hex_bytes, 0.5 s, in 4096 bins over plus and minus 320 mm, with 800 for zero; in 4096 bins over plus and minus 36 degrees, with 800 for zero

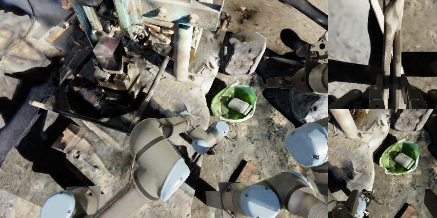R 406 553 346, 0 89 47, 100 -1 2, 87. L 247 1168 241, -13 98 -17, 79 0 -61, 26. Camera 1179, 1 91 41, 100 -1 0

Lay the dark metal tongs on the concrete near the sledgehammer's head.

8008008008008008000108048027F37FD80E801FFA
